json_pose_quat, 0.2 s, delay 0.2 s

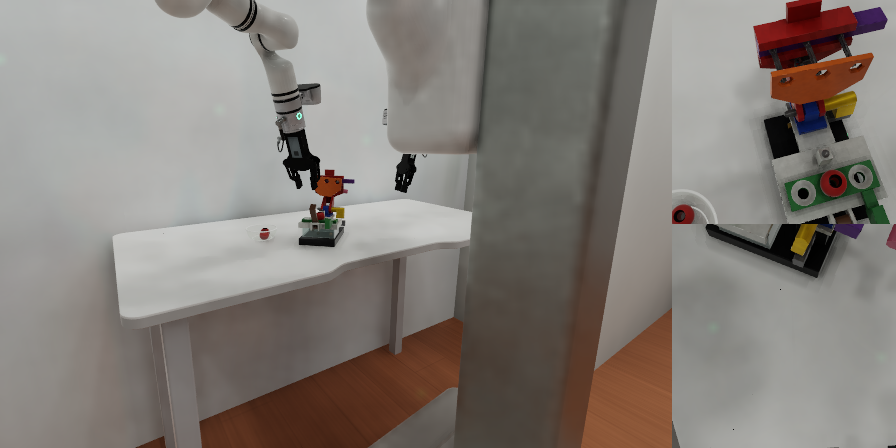R 290 -203 129, 7 20 -98, 92 -38 -1, 33. L 296 129 165, 18 -34 -92, -88 -48 0, 35. Camera -428 576 273, 78 -58 -24, -60 -80 0
{"right": {"position": [0.290, -0.203, 0.129], "rotation": [0.066, -0.827, -0.552, -0.086], "gripper": 0.033}, "left": {"position": [0.296, 0.129, 0.165], "rotation": [0.100, 0.843, -0.502, 0.167], "gripper": 0.035}}

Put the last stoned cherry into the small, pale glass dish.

{"right": {"rotation": [0.067, -0.827, -0.552, -0.086], "gripper": 0.034}, "left": {"position": [0.290, 0.127, 0.165], "rotation": [0.106, 0.838, -0.508, 0.169], "gripper": 0.036}}
